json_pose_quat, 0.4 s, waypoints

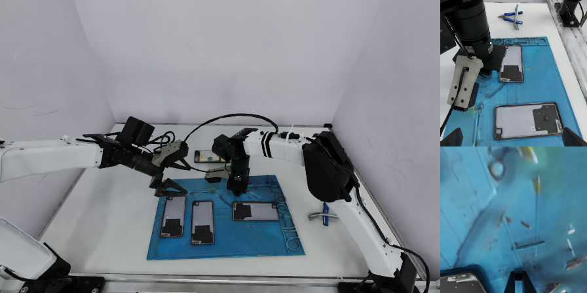R 320 -56 15, 0 -1 -100, 98 -21 0, 7. L 250 109 168, 0 -85 -53, -100 -1 2, 92. Camera -168 5 656, 76 1 -65, 2 -100 1
{"right": {"position": [0.320, -0.056, 0.015], "rotation": [0.003, 0.778, 0.628, -0.004], "gripper": 0.007}, "left": {"position": [0.250, 0.109, 0.168], "rotation": [0.346, 0.623, -0.614, 0.338], "gripper": 0.092}}

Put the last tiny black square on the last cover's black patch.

{"right": {"position": [0.321, -0.054, 0.026], "rotation": [0.001, 0.777, 0.629, -0.004], "gripper": 0.003}}
